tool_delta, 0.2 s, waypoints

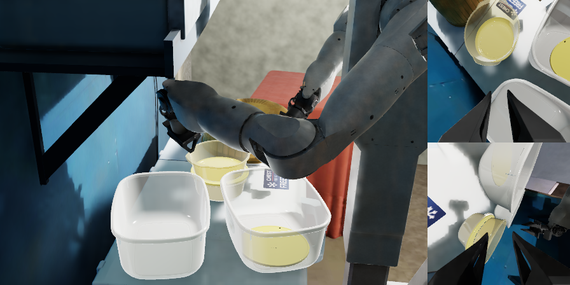R 198 742 1556, -56 43 -71, -5 -87 -49, 45. L -76 676 1393, 15 90 41, 60 25 -76, 29. Camera 916, 0 43 90, 100 0 0

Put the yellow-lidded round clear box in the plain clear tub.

R484470486494491509501 L534514517494500511501
